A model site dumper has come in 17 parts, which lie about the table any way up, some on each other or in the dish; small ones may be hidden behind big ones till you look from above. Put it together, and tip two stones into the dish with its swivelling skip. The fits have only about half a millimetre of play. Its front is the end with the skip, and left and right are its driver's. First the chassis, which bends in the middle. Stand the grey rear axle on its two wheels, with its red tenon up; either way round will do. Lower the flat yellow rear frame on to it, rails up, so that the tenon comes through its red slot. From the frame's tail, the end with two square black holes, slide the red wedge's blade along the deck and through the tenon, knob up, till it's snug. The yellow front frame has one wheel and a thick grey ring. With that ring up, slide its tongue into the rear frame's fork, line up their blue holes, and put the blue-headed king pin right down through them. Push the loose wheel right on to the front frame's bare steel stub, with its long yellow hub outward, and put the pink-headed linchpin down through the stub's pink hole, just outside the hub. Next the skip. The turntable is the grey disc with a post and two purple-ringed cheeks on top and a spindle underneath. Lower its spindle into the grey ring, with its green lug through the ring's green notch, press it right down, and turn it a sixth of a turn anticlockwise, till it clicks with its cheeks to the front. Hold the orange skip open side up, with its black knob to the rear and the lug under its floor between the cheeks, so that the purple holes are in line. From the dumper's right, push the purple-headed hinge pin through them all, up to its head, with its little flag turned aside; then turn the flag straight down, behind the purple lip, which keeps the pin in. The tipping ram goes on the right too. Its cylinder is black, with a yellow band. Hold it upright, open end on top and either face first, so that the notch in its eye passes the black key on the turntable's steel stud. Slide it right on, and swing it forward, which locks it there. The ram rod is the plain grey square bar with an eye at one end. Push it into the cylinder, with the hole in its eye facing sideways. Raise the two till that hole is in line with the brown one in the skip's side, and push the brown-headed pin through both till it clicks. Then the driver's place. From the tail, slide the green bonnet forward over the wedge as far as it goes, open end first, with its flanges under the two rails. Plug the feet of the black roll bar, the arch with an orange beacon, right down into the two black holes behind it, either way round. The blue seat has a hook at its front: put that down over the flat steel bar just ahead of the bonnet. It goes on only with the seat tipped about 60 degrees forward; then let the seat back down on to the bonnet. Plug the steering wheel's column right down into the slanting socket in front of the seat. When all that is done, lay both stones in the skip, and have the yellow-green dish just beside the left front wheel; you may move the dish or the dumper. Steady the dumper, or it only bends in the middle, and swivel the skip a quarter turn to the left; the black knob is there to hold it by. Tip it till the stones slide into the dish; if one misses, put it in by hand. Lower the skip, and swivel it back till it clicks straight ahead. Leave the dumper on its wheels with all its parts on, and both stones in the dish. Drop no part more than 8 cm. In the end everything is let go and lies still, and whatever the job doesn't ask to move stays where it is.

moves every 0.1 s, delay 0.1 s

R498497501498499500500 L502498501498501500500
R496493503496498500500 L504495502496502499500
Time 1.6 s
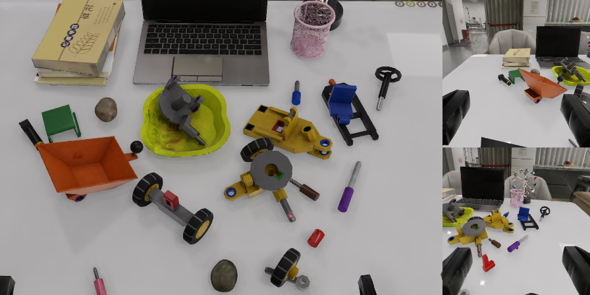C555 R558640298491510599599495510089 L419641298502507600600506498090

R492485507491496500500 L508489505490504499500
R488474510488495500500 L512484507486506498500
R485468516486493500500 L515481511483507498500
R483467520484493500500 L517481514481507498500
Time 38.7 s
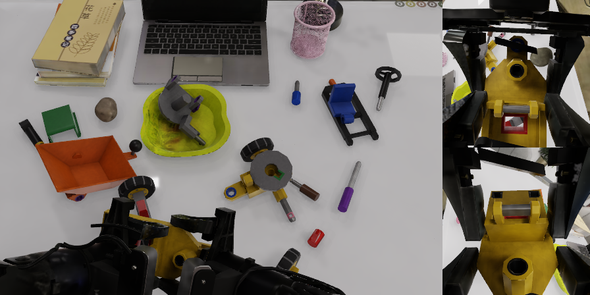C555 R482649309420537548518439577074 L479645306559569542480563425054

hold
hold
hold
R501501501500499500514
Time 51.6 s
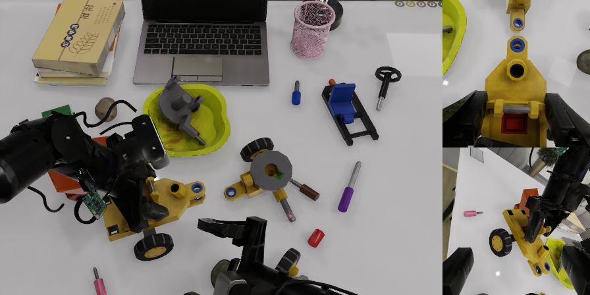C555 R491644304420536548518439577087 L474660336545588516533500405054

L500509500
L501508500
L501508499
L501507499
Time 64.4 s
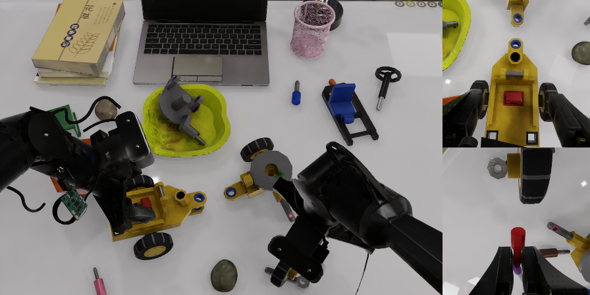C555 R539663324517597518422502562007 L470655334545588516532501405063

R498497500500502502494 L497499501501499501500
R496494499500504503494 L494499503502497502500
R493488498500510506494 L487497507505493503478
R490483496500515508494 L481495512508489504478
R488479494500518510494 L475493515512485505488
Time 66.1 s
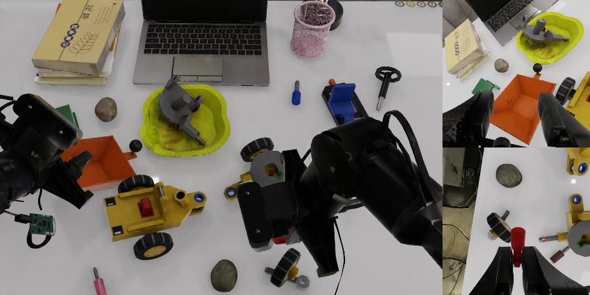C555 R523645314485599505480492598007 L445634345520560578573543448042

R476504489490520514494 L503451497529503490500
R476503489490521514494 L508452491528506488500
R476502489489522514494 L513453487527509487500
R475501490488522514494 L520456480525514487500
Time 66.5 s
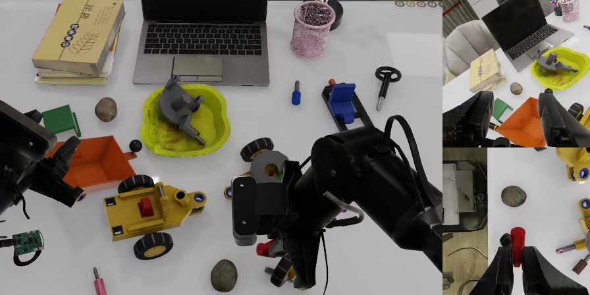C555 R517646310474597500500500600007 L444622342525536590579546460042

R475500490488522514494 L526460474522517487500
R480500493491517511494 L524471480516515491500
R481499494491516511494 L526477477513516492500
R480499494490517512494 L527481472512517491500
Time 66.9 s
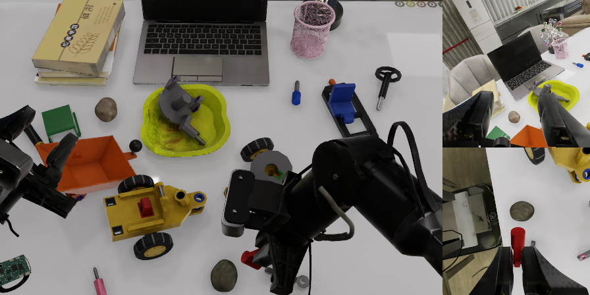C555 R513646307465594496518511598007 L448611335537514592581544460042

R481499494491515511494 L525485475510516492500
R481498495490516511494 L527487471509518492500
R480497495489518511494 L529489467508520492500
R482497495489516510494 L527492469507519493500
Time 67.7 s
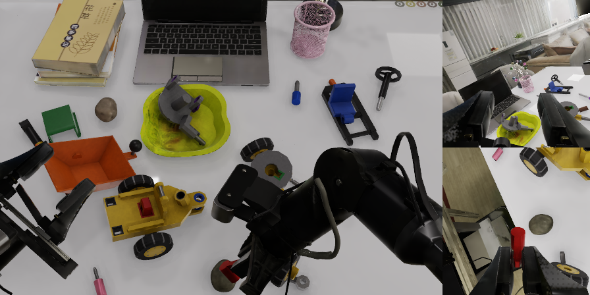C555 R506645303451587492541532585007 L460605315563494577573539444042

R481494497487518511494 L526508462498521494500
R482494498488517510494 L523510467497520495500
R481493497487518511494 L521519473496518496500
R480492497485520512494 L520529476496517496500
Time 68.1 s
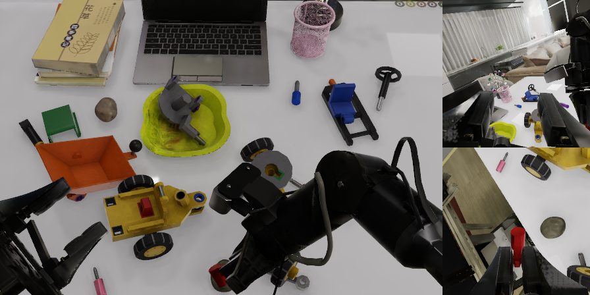C555 R503644302445583490551543575007 L466606304576491565563537432042

R479491497483521513494 L515538485496512497500
R479490497481522513494 L510542494497508497500
R479490498481522513494 L505539501497504497500
R480489499480522513494 L502536503498501496500
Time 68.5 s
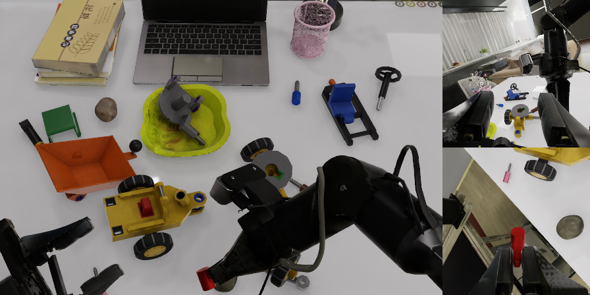C555 R499643301436576490559557557007 L469617298582492556555536425042

R480488500480522513494 L500526503499500496500
R481488500480522513494 L499518503499499496500
R482487501480522512494 L500508502499500496500
R483487502479522512494 L502502501499501495500
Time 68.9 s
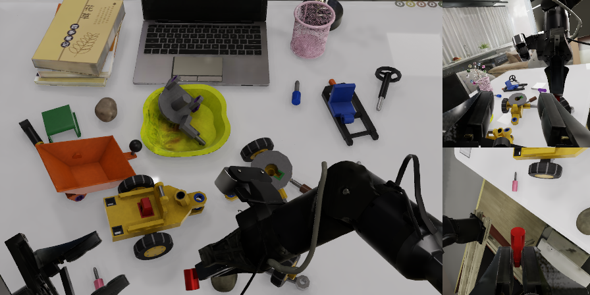C555 R495641300428569491563570533007 L468627299581494558556536425042

R483487503479521512494 L503499499499503495500
R484487503478521513494 L504499498499503495500
R485486503478520513494 L504499498499503496500
R485486503478520513494 L504500498499503496500
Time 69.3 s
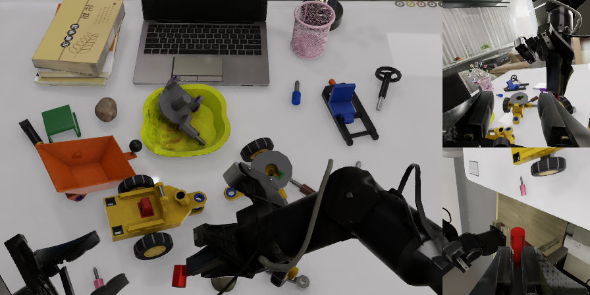C555 R492639300422562493562578506007 L468627299581493559557536426042

R486485505478520513494 L503498499499503496500
R487485505478520513494 L502497498500502497500
R487483505477519513494 L501498499
R488481505477519514494 L501497499
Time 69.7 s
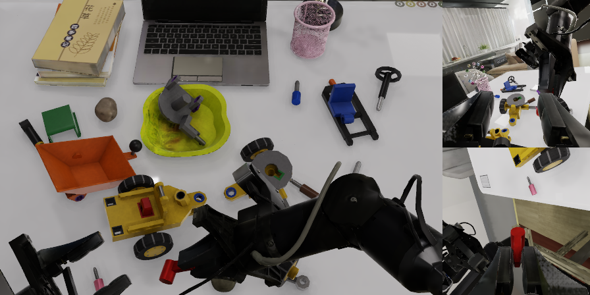C555 R489637301416555497554582480007 L469628299582492557556533424042

R488478506477518514494 L500498499
R488476506477517515494 L500498499
R489476506477516516494 L500498499
R490477505478514515494 L501498499
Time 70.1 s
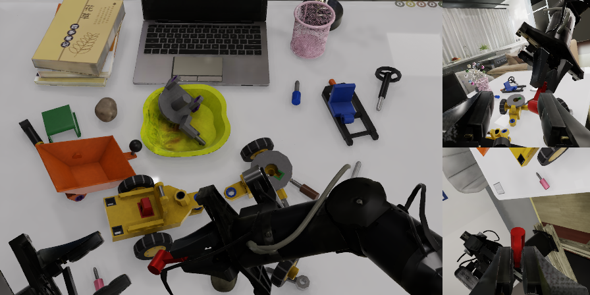C555 R487633302411546502541579455007 L469628299582492557557533424042

R491480505482511513494 L501498499
R492481505484510512494 L500498499
R493482504486509512494 L500498499
R494482504486509512494 L501498499
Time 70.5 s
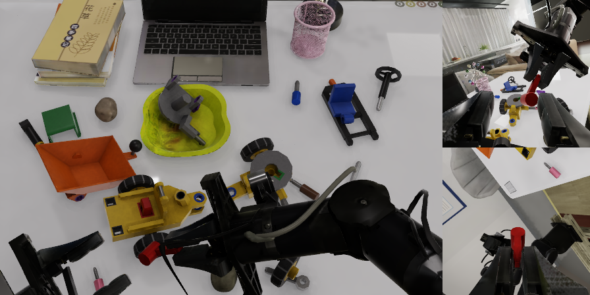C555 R485629303408540505529574439007 L469628299582492557557533424042

R494483504487507511494 L501498498
R495484504488507510494 L500498499
R495484503488506510494 L500498499
R495486503491505509494 L501498499
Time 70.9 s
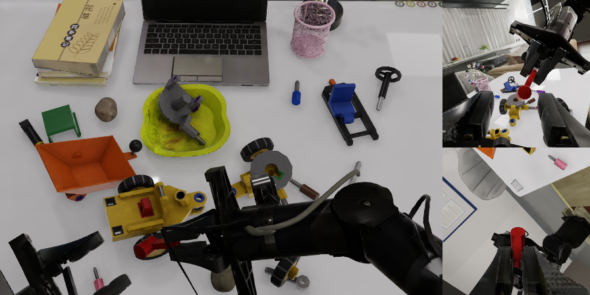C555 R485627304407535508520569430007 L469628299582492557557533424042

R495488502493503508494 L501498498
R496489501495502507494 L501498498
R496490501495502507494 L500498499
R496490501495502507494 L500498499
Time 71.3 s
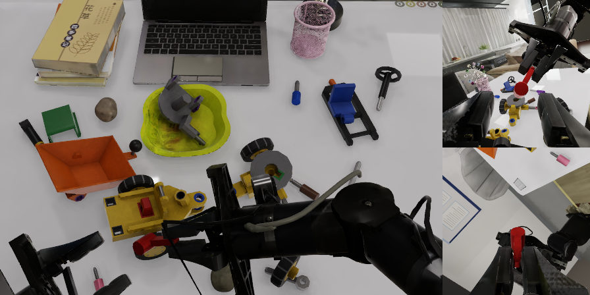C555 R485626304406534508519568429007 L469628299582492557557533424042

R496490501495502507494 L500497499
R497491501496502506494 L501497498
R497494499497501504494 L501497498
R498497499 L501498499
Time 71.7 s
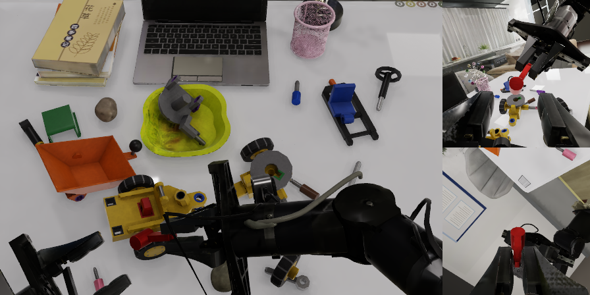C555 R484624305405531510514566427007 L469628299582492557557533424042

R499498499 L500498499
L500497499
L500498499
L501498499
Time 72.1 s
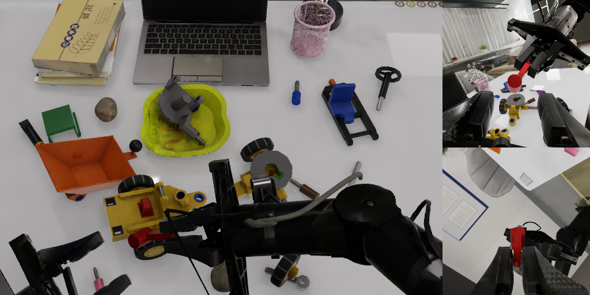C555 R484624305405529510513566426007 L469628299582492557557533424042

L501497499
L503496501
L506494504500499498500
L509493508
L510495513
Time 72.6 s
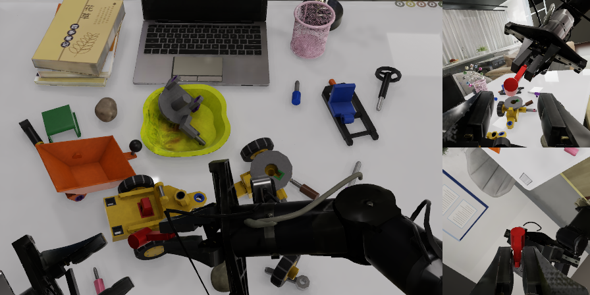C555 R484624304405529509513566426007 L471626298582490556556532423042

L507500514499497501500
L506504513498497502500
L506505512498497503500
L507504511499498503500
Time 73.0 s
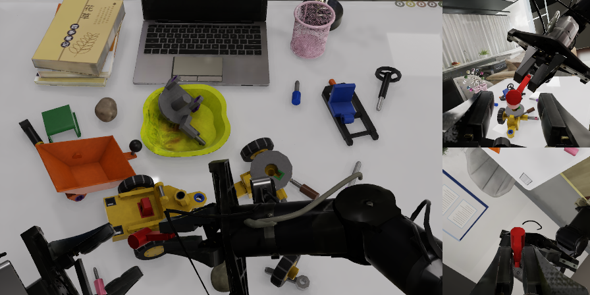C555 R484624304405529509513566426007 L473624301582487556557531424042

L507504510499498503500
L507504510499498504500
L507503509499498503500
L505504508498498504500
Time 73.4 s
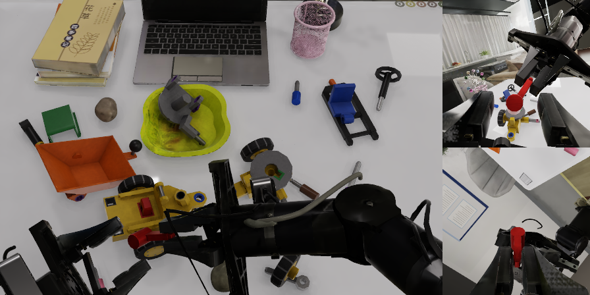C555 R484624304405529509513566426007 L475624303581486557558531424042

L503506507498499504500
L502507506498499505500
L501508505498499505500
L502508504498499504500
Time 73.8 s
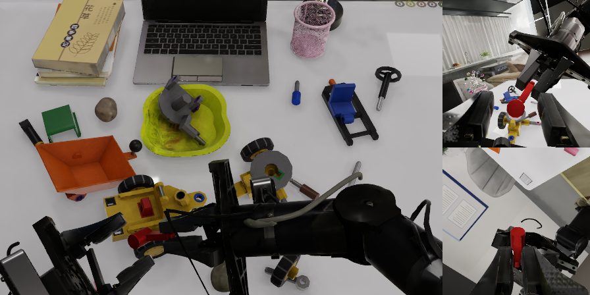C555 R484624304405529509513566426007 L476623303581486557558530425042

L502508504498499504500
L501508504498499504500
L500507504498498504500
L500508503498498504500
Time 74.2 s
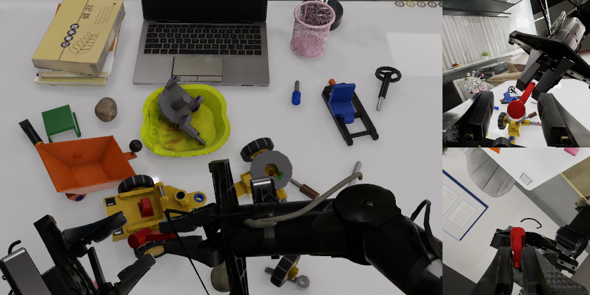C555 R484624304405529509513566426007 L476623304581486557558531425042

L500509503498499504500
L499507503498499503500
L499505502498499502500
L500504501
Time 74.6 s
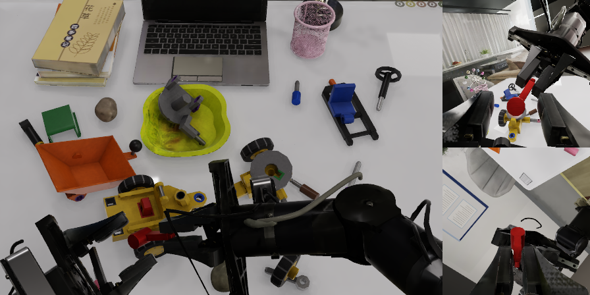C555 R484624304405529509513566426007 L476625304581488557558531425042

hold
hold
hold
hold
L500499499500500500460
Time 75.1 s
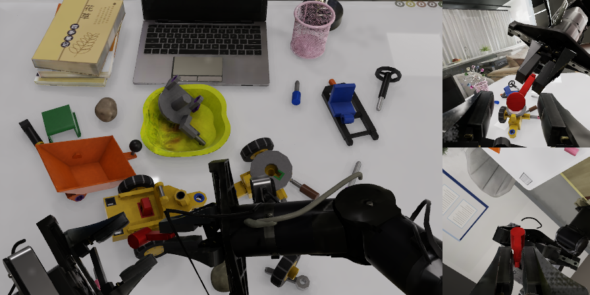C555 R484624304405529509513566426007 L476626304581490558558531425042

L500499499500500500460
L500499500500500500473
L499499500500500500483
L500499500500500500484
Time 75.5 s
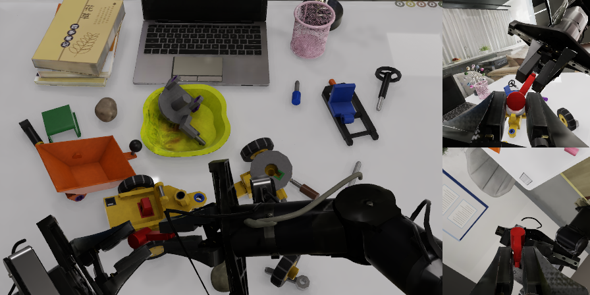C555 R484624304405529509513566426007 L476626304581490558558531424017

L500499499500500500484
hold
hold
hold
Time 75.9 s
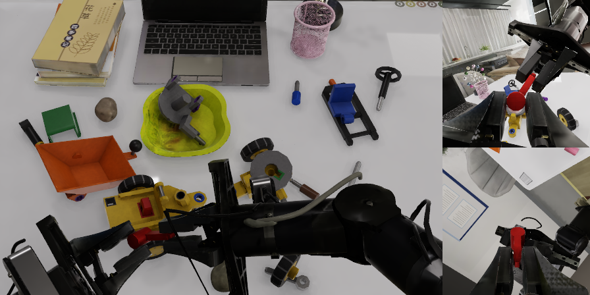C555 R484623304405529509513566426007 L476626304581490558558531424017

hold
R501501500500500500514
R500501500500500500514
R500501500500499500511
hold
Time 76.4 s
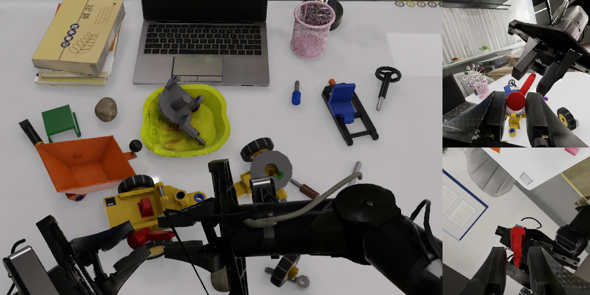C555 R484623304405529509513566426020 L476626304581491558558531425017

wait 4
R501501501
hold
R507499500
R513497500
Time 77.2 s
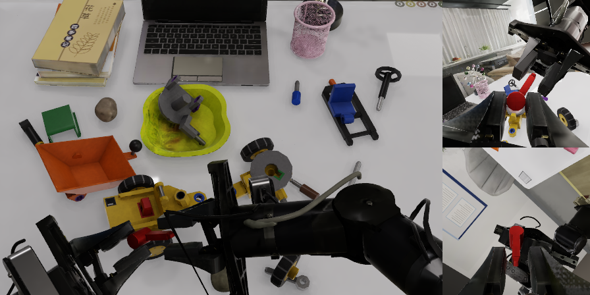C555 R484624304405529508514566426021 L476626304581491558558531425017

R517495498
R517494496
R516495495
R513496495
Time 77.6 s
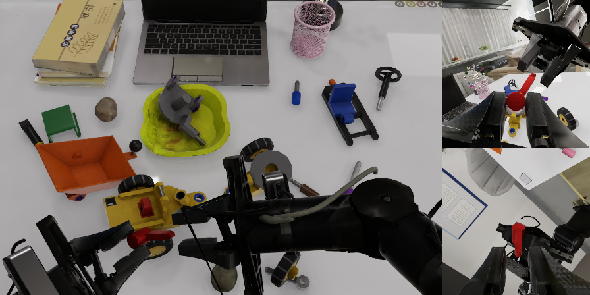C555 R488622305405529508514566427021 L476626304581491558558531425017

R511497496
R508498496
R508499497
R508499497
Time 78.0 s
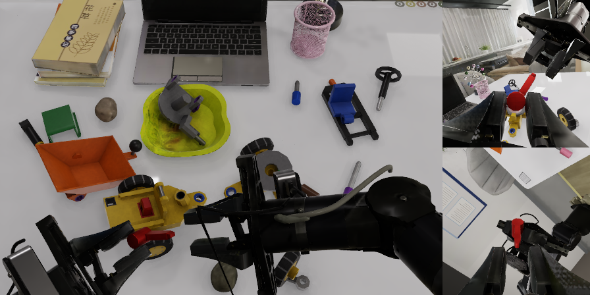C555 R492621304405529508514567427021 L476626304581491558558531425017

R509499497
R507499497
R504500497
R502501498
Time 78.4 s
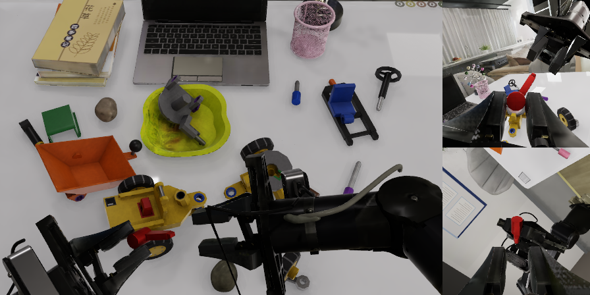C555 R494620304405529508514567427021 L476626304581491558558531425017

R501501499
hold
R501501499
hold
hold
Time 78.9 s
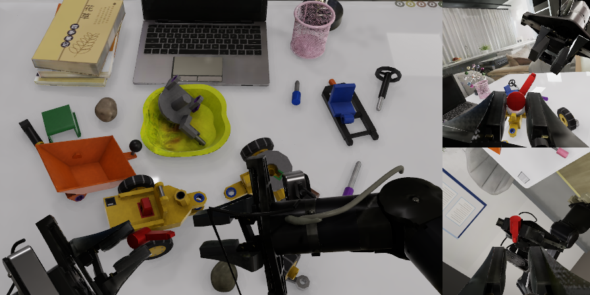C555 R494621303405529508514566426021 L476626304581491558558531425017

hold
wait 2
R499500502503500499500 L499501505500498501490
R499501504505499498500 L497503511500496502490
R497503507511496497540 L493507523498491506490
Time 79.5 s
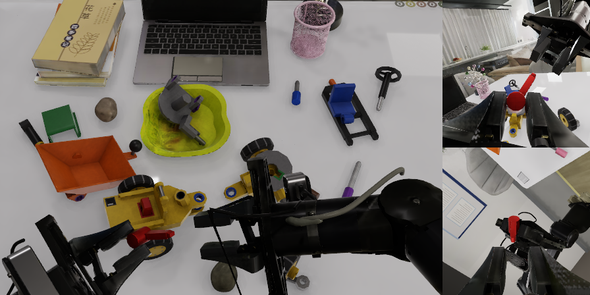C555 R494621303405529508514566426021 L476625305580490559558532425017

R495504509516492495540 L490511534496487509490
R494507512520490494540 L486518542493484513490
R493510513521489493527 L483522544491482514490
R495508508516491495515 L487519532493487511490
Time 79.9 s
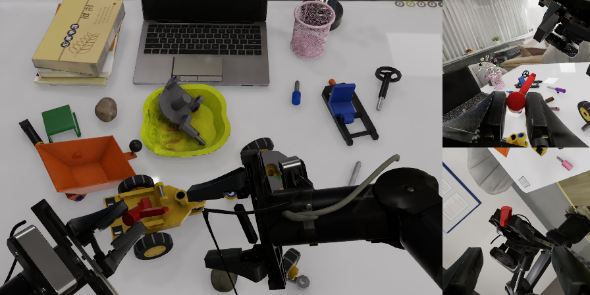C555 R493621306405532507521576438073 L473627314573498568565535432017

R494507508516490495500 L485520530491487511490
R494506509518489495500 L483520532490487511490
R492505511521487494500 L480523535488485513490
R492504511523486494500 L478525534486485514490
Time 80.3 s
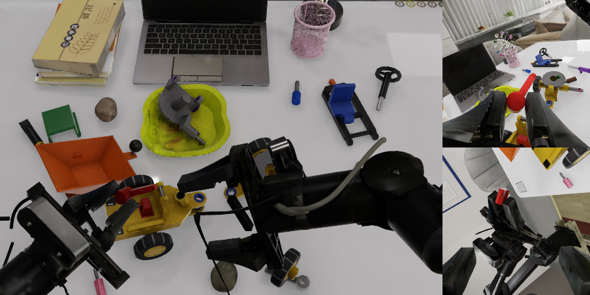C555 R492623310407535504530584455082 L468633324561512578570537439017

R492503512523486494500 L477527529484486514490
R493503512523486494500 L477527525483487513490
R493503512523486495500 L479527519481488512490
R493503512524486495500 L481527515480490511490
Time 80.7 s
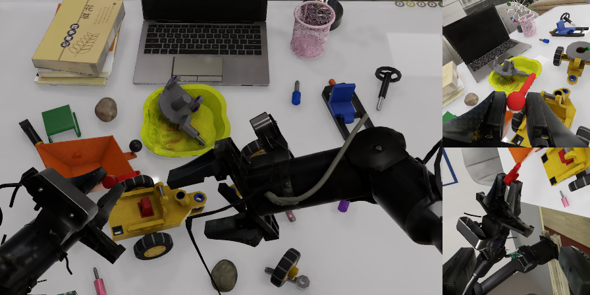C555 R490624315408540500539590480082 L460641333545533583575537445017

R493503513524486495500 L485526510479492510490
R493503513524486495500 L487526505478494509490
R493503514524486495500 L491524499478497508490
R493503514524486495500 L493522495477498507490
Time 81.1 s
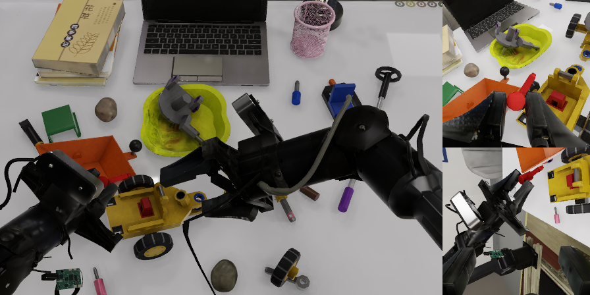C555 R488625319410544497544590507082 L456648335533554577577532444017

R493503514524486495500 L497519492478500505490
R493503514524486495500 L500516489479503503490
R494503514524486496500 L504513486481504502490
R494502514524486496500 L505511485482505501490
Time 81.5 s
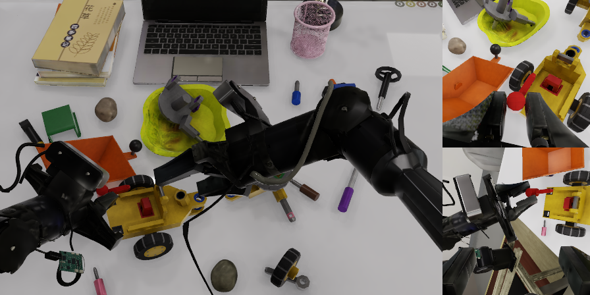C555 R486627324413549495545583533082 L455653334530571564577521440017

R494502515524485496500 L504509487486504501490
R494502515524485496500 L502507488488504501490
R494502515524486496500 L500506490492503502490
R494502515524486496500 L499505492494502502490
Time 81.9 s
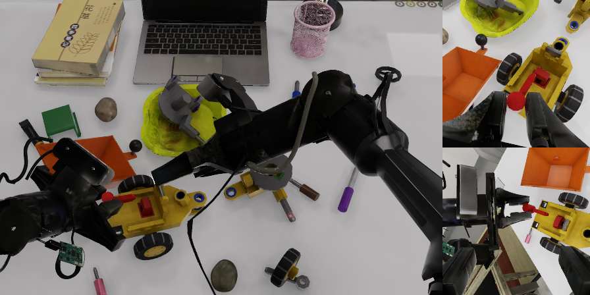C555 R485629329416554492540571557082 L457654332533577555575514436017

R494501515523487496500 L498504493495502502490
R494500515523487496500 L498504493496502502490
R495500514522487496500 L498504493496502502490
R495499514522487496500 L498504493496502502490
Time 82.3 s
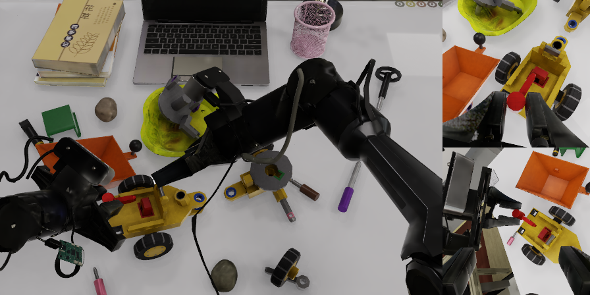C555 R483632335420559491531554578082 L457654331533578553575513435017

R495499515522487496500 L498503495497501502490
R495499515523487497500 L498502497
R495499516524486497500
R495499517524486497500
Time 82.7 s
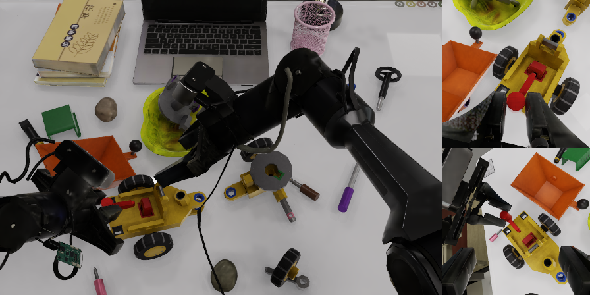C555 R482635338423563491522540589082 L457655330532580551574512434017

R495505515523485496500
R495511513522484496500
R496522508520482496500
R497528504517481496500
